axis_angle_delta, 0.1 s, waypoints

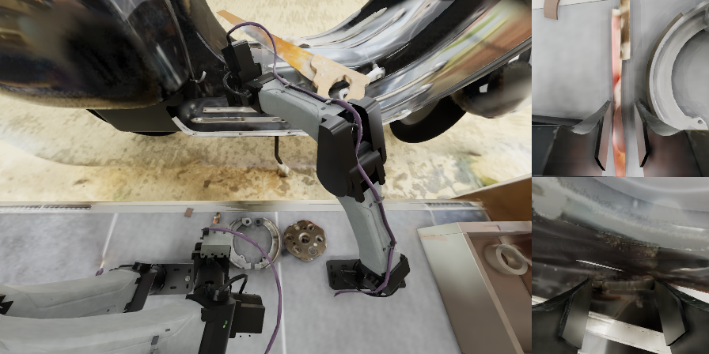R 566 53 116, 84 18 -51, 24 -97 5, 71. L 57 131 22, 69 16 -71, 0 -97 -22, 27. Camera 53 -4 549, 41 -2 -91, -2 -100 2

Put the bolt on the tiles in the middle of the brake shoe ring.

right position: 0.0 -0.1 0.0; rotation: -0.56 0.46 0.69 0.9; gripper: 3.0
left position: 0.0 0.1 0.1; rotation: -0.69 0.70 0.16 0.6; gripper: 2.8
